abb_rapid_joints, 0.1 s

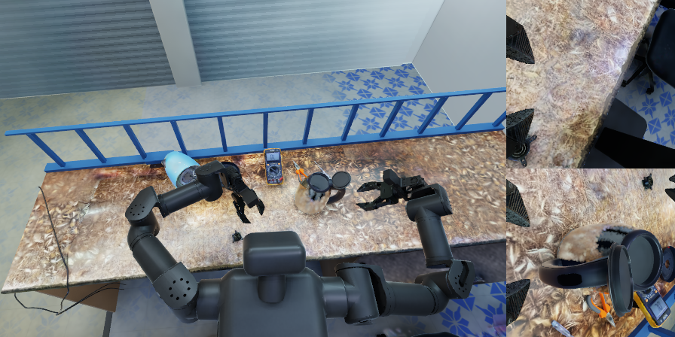R joints -3 -67 -8 -91 -23 14 83, 431 -403 147, 21 67 -71, 96 -28 2, 62. L joints -84 44 -90 -105 17 1 -78, 361 39 119, -31 -33 -89, -56 82 -11, 54. Camera -121 29 1226, 56 1 -83, -2 -100 -3
T_ROB_R: MoveAbsJ [-3.4,-67.3,-7.6,-90.5,-22.7,13.5,82.9], vmax, fine, tool0;
T_ROB_R: g_MoveTo 62.1;
T_ROB_L: MoveAbsJ [-84.1,43.6,-89.7,-104.9,16.9,1.1,-77.7], vmax, fine, tool0;
T_ROB_L: g_MoveTo 54.0;

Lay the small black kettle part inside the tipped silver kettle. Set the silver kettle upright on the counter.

T_ROB_R: MoveAbsJ [-9.3,-66.7,-2.6,-87.8,-21.4,11.8,84.2], vmax, fine, tool0;
T_ROB_R: g_MoveTo 62.2;
T_ROB_L: MoveAbsJ [-84.0,44.5,-90.3,-105.4,15.2,-0.8,-78.8], vmax, fine, tool0;
